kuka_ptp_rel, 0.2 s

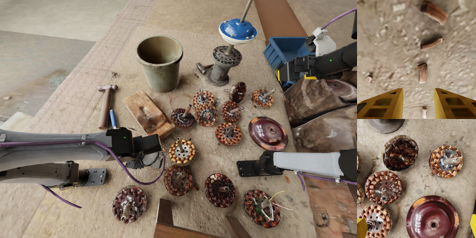R joints -12 78 98 -83 -5 -12, 277 -445 315, 46 -1 -89, 1 -100 1, 93. L joints -76 95 56 -51 0 27, 64 136 45, 0 0 -100, -97 24 0, 26. Camera -33 -5 617, 45 -5 -89, -5 -100 3

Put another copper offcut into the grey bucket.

L: PTP_REL {A1 -0.01, A2 -0.03, A3 0.11, A4 -0.18, A5 -0.08, A6 -0.05}
L: GRIP(25.8)
